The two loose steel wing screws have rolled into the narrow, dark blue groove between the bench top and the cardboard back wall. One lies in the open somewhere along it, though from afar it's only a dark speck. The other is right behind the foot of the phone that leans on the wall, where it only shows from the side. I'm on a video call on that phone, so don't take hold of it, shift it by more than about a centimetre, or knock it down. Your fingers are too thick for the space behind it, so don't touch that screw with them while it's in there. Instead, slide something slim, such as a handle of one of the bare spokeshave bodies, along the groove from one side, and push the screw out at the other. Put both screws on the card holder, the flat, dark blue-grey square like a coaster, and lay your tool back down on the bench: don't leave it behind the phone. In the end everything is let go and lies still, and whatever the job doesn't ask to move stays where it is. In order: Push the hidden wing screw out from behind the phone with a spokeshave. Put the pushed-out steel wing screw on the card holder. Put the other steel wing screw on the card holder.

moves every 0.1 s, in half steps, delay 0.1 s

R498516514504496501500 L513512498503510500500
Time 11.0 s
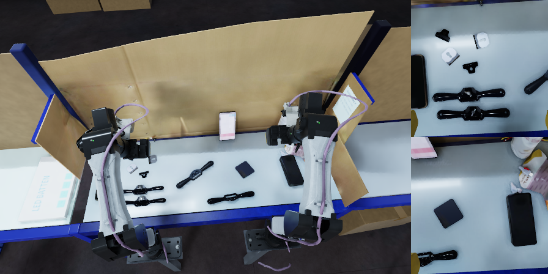C556 R565669363497588547600501505094 L430671351498589545600499505094

R497532530510490504500 L525526499507518498500
R494548548517484505490 L541540497510530498491
R490546561526478507490 L555538499518542498491
R490524556530480506495 L547522505521538498495
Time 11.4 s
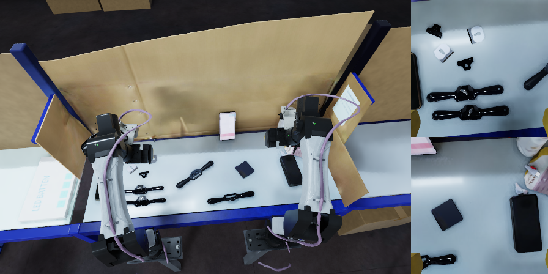C556 R565678366494589546600503509088 L432678350502590544600498499088

R489520563534478507494 L549520509524540497493
R486522569537476507494 L552524515524542497493
R487518559531478507500 L549524512521538498500
R487522564531476507493 L551526509521540498494
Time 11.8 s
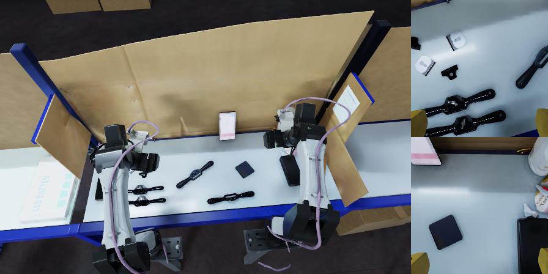C556 R564688374485583553598505519080 L440686349513587548598497479080

R488524573534476507493 L554526512522544496494
R489526563529478507500 L550522508521540495500
R487536567529476507493 L553524508522542496493
R486534571531476507493 L557526509525544496493
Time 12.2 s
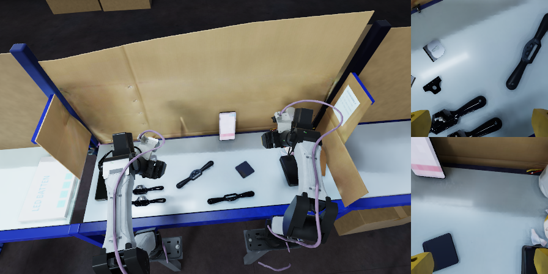C556 R563695381478577560596506527071 L446693349522584550593498463071

R487528561529478507500 L551520506522540496500
R487532564529476507494 L554522506522540496494
R488532570533476508494 L557524509524544495494
R489526563530478506500 L553522505521540495500
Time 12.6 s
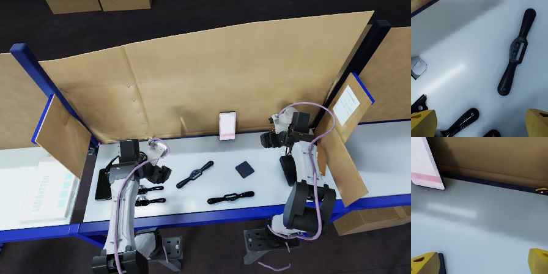C556 R562703390470570565593506537062 L453700348532580550584500446062

R486532563529476507493 L553522505522540493493
R487530567533474508493 L554522506525542493493
R488524557531478507500 L550520505522538493500
R488534557529478507493 L548516503521538495500
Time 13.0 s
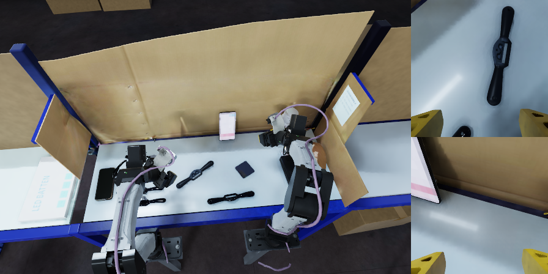C556 R561711397463564568590506544056 L459706348541577548575501434056

R486532560530476506494 L546512506521536495500
R487520553527480506500 L538508505517530494500
R489522547523484505500 L527502503511520494500
R491514543520486505500 L519494503510512495500
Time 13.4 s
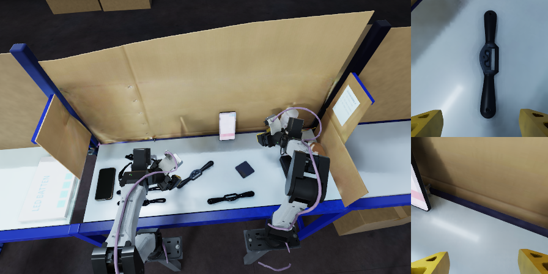C556 R560720405455556570585504552050 L464710348548574547565505424056

R492514536516488504500 L516492501508510494500
R492516533511490502500 L514494499505508494500
R492504533513492501500 L513494498505508494500
R493498534513494501500 L513494498504508496500
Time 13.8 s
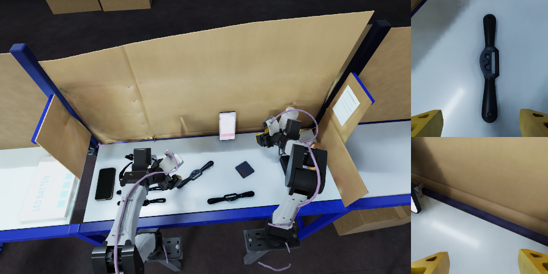C556 R560725408453554570584504554050 L464709349549573547565506424056

R496498531511494502500 L511494497504508496500
R494494524510496501500 L511496497504506496500
R493494523509496502500 L511496497503506494500
R493496523509496502500 L511496497503506494500
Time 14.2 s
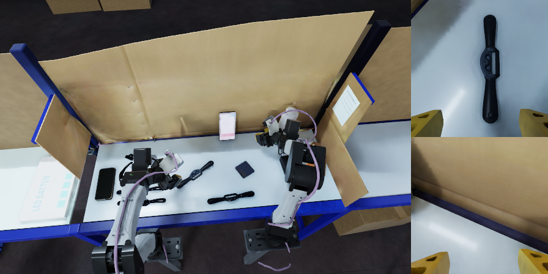C556 R561727410453553571584502554050 L464709349549573548564507424056

R491502524506496503500 L513494495503506494500
R490504523506496503500 L513494495503506494500
R488498522506496503500 L511494497503506494500
R489492517506496503500 L511494497503506494500
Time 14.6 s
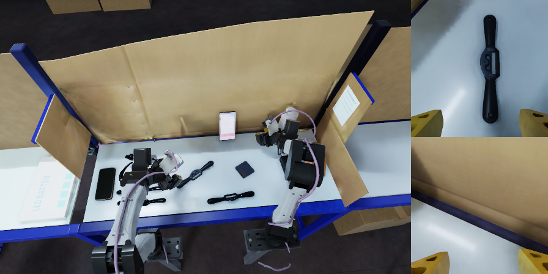C556 R560729412453552571584501554050 L464709349549573548564507424056

R491488516506496503500 L511494497503506494500
R492488515506496503500 L511494497503506494500
R492490515503496503500 L511494497503506494500
R492490515503496503500 L511496497503506497500
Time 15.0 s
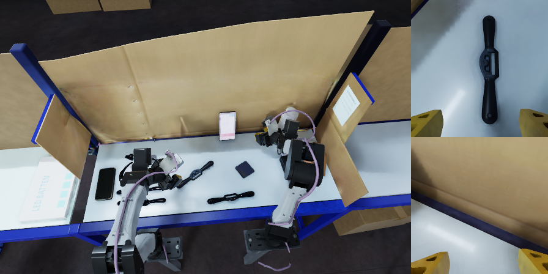C556 R560729412453552571584501554050 L464709349550573547564506423056

R492490512 L508498497
R492494509 L504498498
R490496508
R490496508
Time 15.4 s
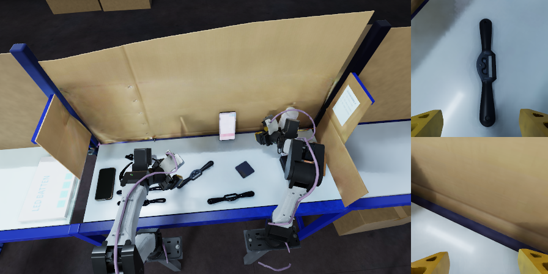C556 R561728413453552572584500554050 L465709349551572547563506422056

R490496508
R490496508
R490496508
R492498506
R492498503
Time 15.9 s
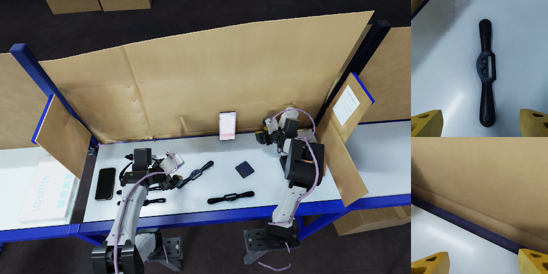C556 R560728414453551572584500555050 L465709349552572547562506422056

R494500500
R496500499
hold
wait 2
L501522499
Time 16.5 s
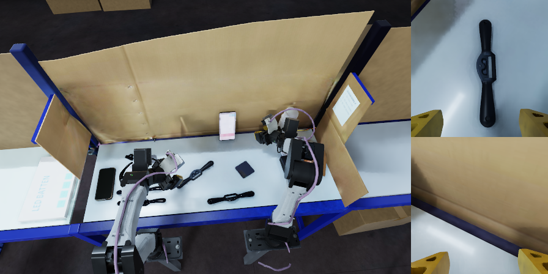C556 R560728414452551572583500555050 L465709349552572547562507422056

L501542499
L500568497499500501500
L499578501
L498560509
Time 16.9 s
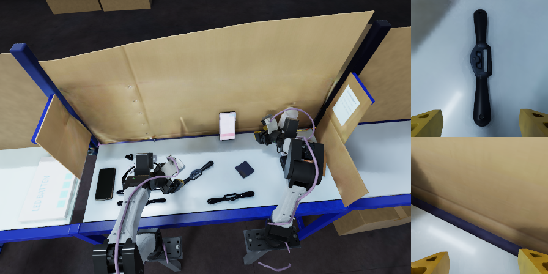C556 R559728414451551571583501556050 L466718346552573545562505421056

L498562514503498503500
L497564519504498504500
L496556516
L494556513503496506500
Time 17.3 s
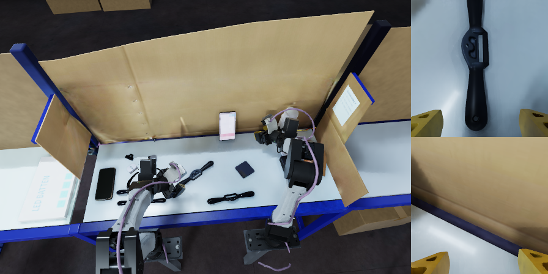C556 R559728414451551571583501556050 L466730346552574543561503421056

L492546517506496505500
L491540516506496505500
L491538513503496506500
L491532516503496506500
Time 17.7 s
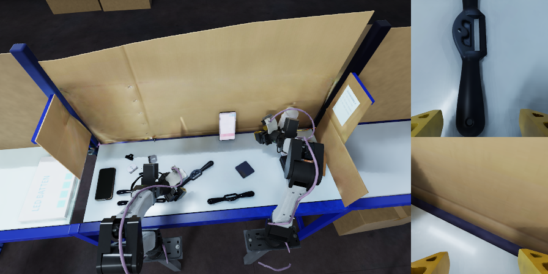C556 R559728414451551571583501556050 L467736346552573544561504421056

L491528513503496506500
L491528510502496504500
L490524508502496504500
L490526508502496504500
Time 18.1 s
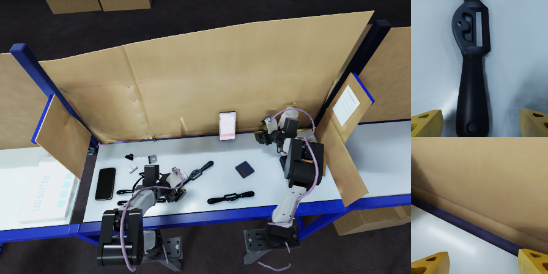C556 R559728414451551571583501556050 L467740347552573544561505421056

L492524506500496506500
L490524505500496506500
L490524505500496506500
L492524503499496504500
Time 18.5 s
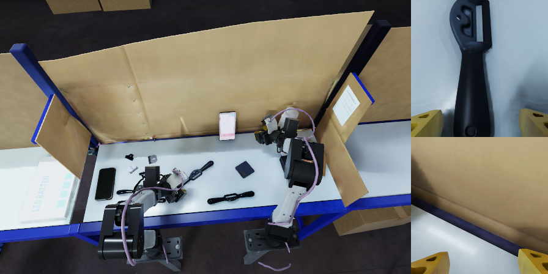C556 R559728414451551571583501556050 L467742348552572545561506421056

L490522502497496506500
L490524496495494506500
L488524492492494506500
L487524491492494506500
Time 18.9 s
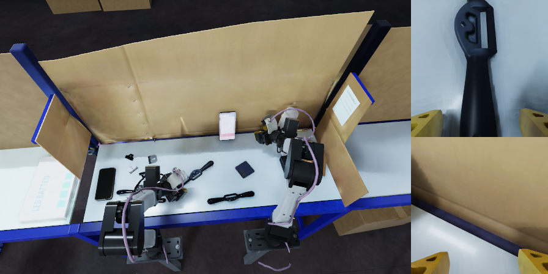C556 R559728414451551571583501556050 L467741349553570547560508421056

L488524489490494508460
L488524489490494508460
L487522491490494508464
L487522491492494506476
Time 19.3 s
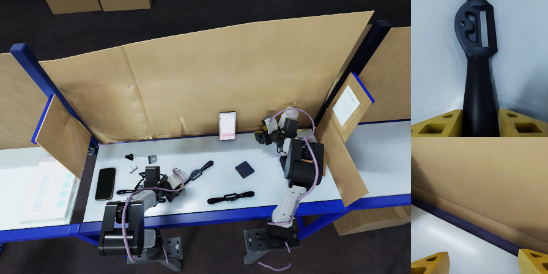C556 R559728414451551571583501556050 L467742349553570547560508421025

L488522492492494506476
L488522492492494506475
L488522492489494506490
L487522491489494506490
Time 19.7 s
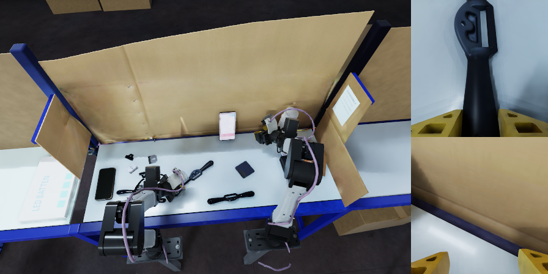C556 R559728414451551571583501556050 L467742349553570547560508421025

L487522491489494506490
L488522492489494506490
L488522492489494506490
L488522492489494506490
L487522491489494506490
L487522491489494506490
L488504492492494506490
L488484492492494506490
L488458492489494506490
L490432496492494506490
L491410516500500506490
L492400536507506504490
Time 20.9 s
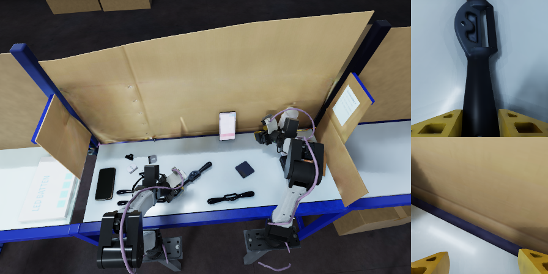C556 R559728414451551571583501556050 L466737347550574545562506422025

L489402566515516511490
L484410588521524516490
L480430599524528519490
L478446599525528520490
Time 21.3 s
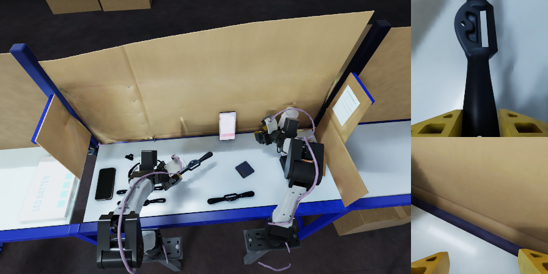C556 R559728414451551571583501556050 L464723359549575544553515417025

L479458589525526520490
L480468590526528519490
L476472597529528518490
L476476597529526518490
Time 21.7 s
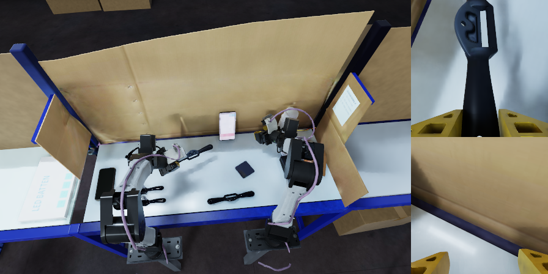C556 R559728414451551571583501556050 L462721371548577543539526412025

L478478599531526517490
L478476602532528518490
L478476602533526517490
L478480604532524518490
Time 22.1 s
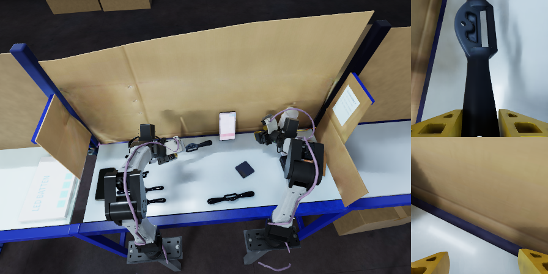C556 R559728414451551571583501556050 L459722384547577543524536410025

L481486604532524518490
L485484584528518514490
L492492577526514513490
L499498572525510512490
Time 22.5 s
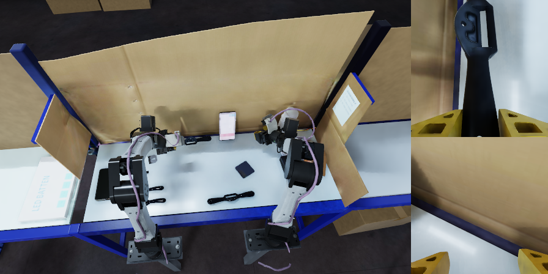C556 R559728414451551571583501556050 L457725394545577545512544411025

L505504578523506510490
L508504575522504509490
L510494560520502508490
L511486556519502506490
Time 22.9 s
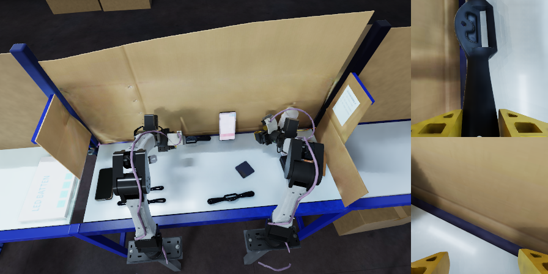C556 R559728414451551571583501556050 L458730400543578546507548413025

L508482553517500505490
L506486549516498504490
L505492542513496504490
L505496537510496504490
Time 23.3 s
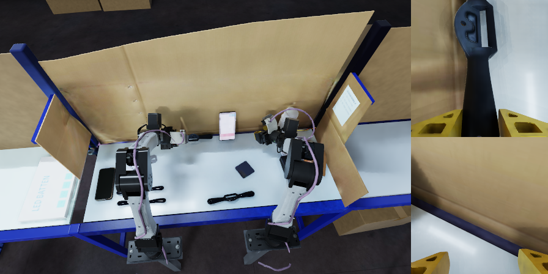C556 R559728414451551571583501556050 L460731405542576549504552415025

L506500535507494504490
L501500531506494503490
L501502528504492504490
L500506527502492504490
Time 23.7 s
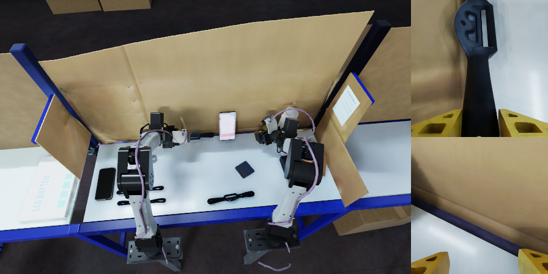C556 R559728414451551571583501556050 L462731407541576551504554416025

L498506526502492504490
L495506523502492504490
L491504519502494504490
L489504517502494504490
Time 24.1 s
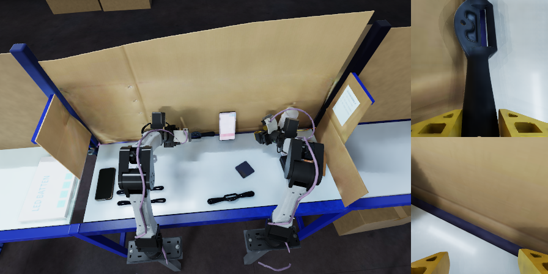C556 R559728414451551571583501556050 L463731408541575551504554416025

L491504516502494504490
L491504516502494504490
L489504517502494504490
L491504516502494504490
L491504516502494504490
L491504516502494504490
L489504517502494504490
L491504516502494504490
L491502516502494504490
L491502516502494504490
L492502515502494504490
L492502515502494504490
L492502515502494504490
L492502515502494504490
L492502515502494504490
L492500515502494504490
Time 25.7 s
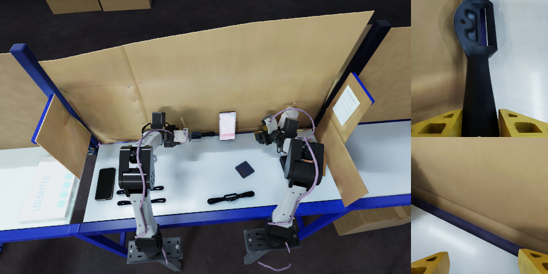C556 R559728414451551571583501556050 L463732408541576551504554416025

L492498512501494501490
L492496509
L492494509
L492494509
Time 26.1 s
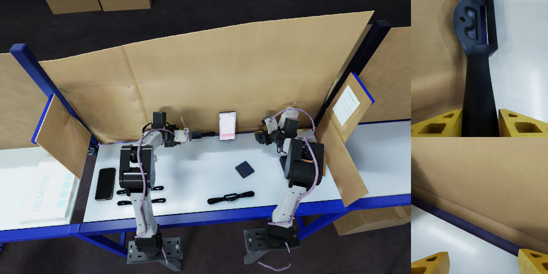C556 R559728414451551571583501556050 L463732409540576551504554416025

L492494509
L492494509
L498494509
L506494508
L515494511
L523494513504498501490
L532494513
L536494514
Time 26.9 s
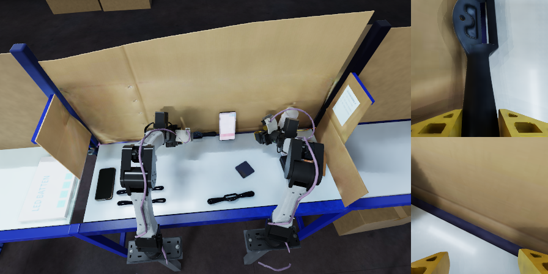C556 R559728414451551571583501556050 L465733409538577551505553416025

L537494512
L537494512506502500490
L539494511507502498490
L540492512508504500490
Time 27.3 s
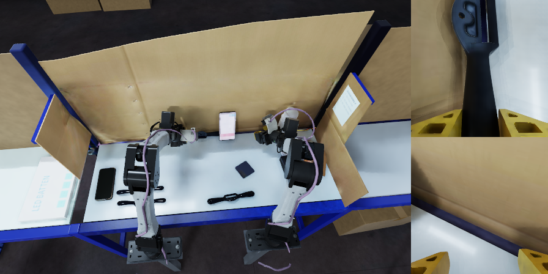C556 R559728414451551571583501556050 L470734410536578552504554416025

L543492512510504498490
L543492512513506498490
L544492511515506498490
L546490512517508499490
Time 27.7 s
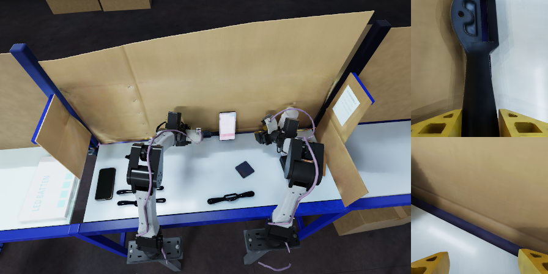C556 R559728414451551571583501556050 L475734412536576553502557418025

L544492511518508498490
L546492509518508498490
L544494508520508496490
L541494508518508498490
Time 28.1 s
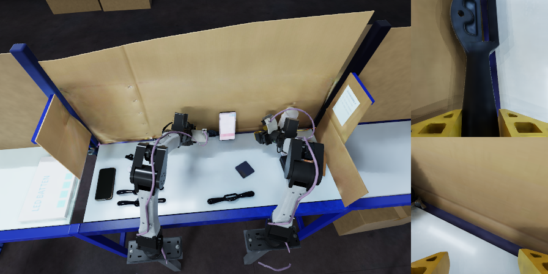C556 R559728414451551571583501556050 L482734413536574558499562422025

L533494506515506495490
L529492504514506497490
L524492503514506497490
L526492504513506498490
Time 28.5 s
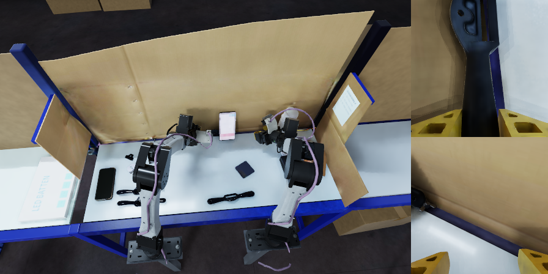C556 R559728414451551571583501556050 L486734414536571561497566425025

L524492503511506497490
L524492503511508497490
L524492503511508497490
L523492502511506497490
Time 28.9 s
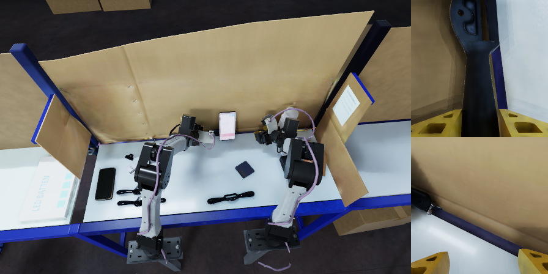C556 R559728414451551571583501556050 L489734415536569563496569427025

L518492501511506497490
L514492499508506497490
L508492500508506497490
L508492500507506495490
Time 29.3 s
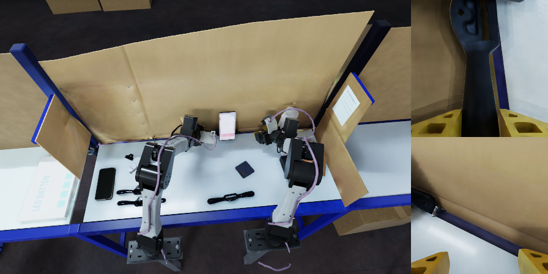C556 R559728414451551571583501556050 L490734415537568564495570429025

L508492500507506495490
L508492500507506495490
L508494500507506495490
L508492500507506495490
L508492500506506497490
L507492498506506497490
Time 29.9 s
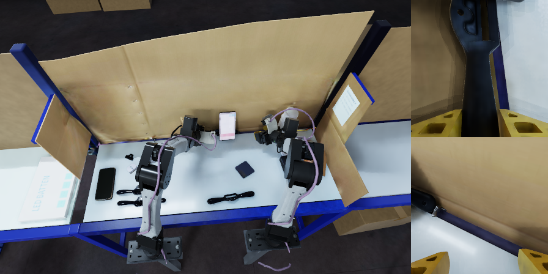C556 R559728414451551571583501556050 L491734415537567564495571429025

L507492498506506497490
L507492498504506496490
L507492498504506496490
L507492498503506497490
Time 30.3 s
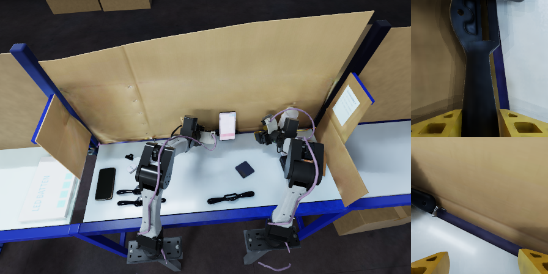C556 R559728414451551571583501556050 L491734415537567565495571430025

L510492498503506497490
L510492498503506497490
L507492498504504496490
L507492498504504496490
L507492498503506497490
L507492498503506497490
L507492498503506497490
L507492498503506497490
L507492498503506497490
L507492498503506497490
L510492498503504497490
L515492498503504497490
L523494499
L531494501506502497490
